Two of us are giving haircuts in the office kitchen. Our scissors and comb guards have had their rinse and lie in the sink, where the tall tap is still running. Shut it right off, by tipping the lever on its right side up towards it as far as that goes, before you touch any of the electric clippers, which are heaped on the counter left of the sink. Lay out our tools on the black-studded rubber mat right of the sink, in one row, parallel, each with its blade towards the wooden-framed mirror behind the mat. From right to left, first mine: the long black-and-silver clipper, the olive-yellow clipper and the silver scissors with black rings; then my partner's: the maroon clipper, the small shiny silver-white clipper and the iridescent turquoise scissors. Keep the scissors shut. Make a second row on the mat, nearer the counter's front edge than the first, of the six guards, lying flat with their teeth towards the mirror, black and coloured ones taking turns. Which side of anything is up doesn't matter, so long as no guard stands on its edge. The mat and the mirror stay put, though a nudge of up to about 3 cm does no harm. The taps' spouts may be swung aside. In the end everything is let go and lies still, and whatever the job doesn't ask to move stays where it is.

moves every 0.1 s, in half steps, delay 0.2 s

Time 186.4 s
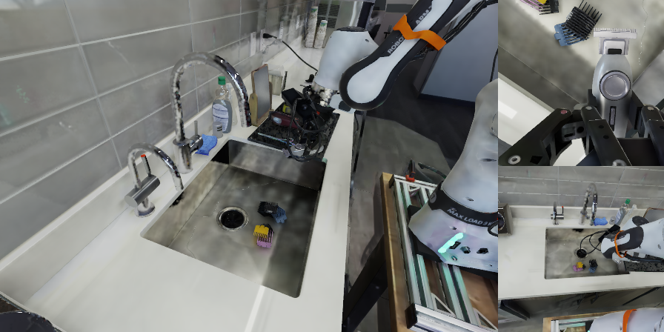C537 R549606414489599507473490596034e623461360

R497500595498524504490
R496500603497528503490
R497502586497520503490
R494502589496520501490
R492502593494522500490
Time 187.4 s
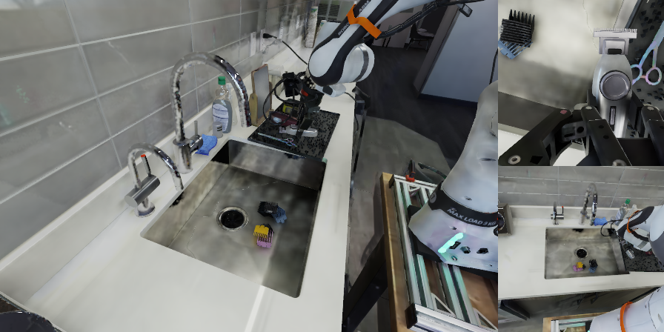C537 R550606443488599507507493600034e610465368

R481500587496520498490
R480500591496522498490
R478502593494526497490
R475500601493528498490
R477500586496522498490
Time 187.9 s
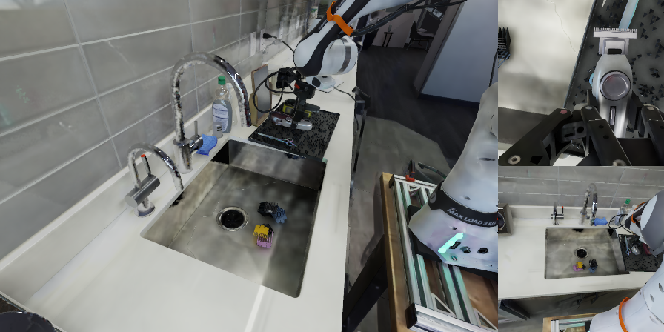C537 R548606457490599506520496598034e601469374

R475504590496524498490
R475510593496526498490
R474512600494528497490
R475538590496524498490
R479556573496518498490
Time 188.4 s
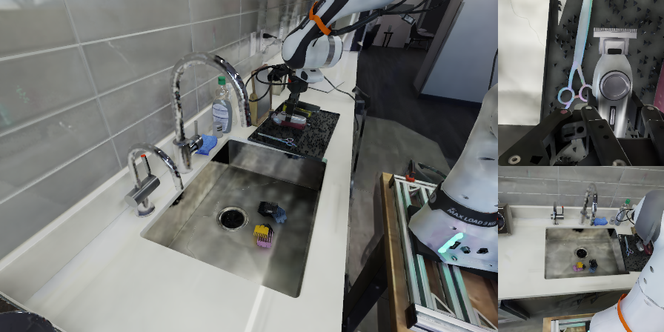C537 R545606472493600504534499594034e593476380

R482560551497512500490
R482560531499506501490
R483552519
R481540515
R483532517
